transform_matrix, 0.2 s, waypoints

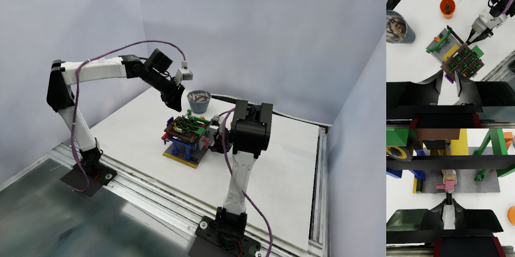R 330 -110 42, 1 87 -50, 100 -1 -1, 15. L 316 56 228, 51 -50 -70, -70 -71 0, 34. Camera -290 -340 692, 68 37 -63, 47 -88 -1
right matrix: 0.014 1.000 0.008 0.330 0.497 -0.013 0.868 -0.110 0.868 -0.008 -0.497 0.042; gripper: 0.015
left matrix: 0.498 -0.704 0.506 0.316 -0.498 -0.710 -0.498 0.056 0.710 -0.004 -0.704 0.228; gripper: 0.034

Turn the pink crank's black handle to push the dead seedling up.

right matrix: 0.014 1.000 0.007 0.310 0.497 -0.013 0.867 -0.110 0.867 -0.009 -0.497 0.052; gripper: 0.000
left matrix: 0.499 -0.704 0.505 0.316 -0.499 -0.710 -0.497 0.056 0.709 -0.004 -0.705 0.228
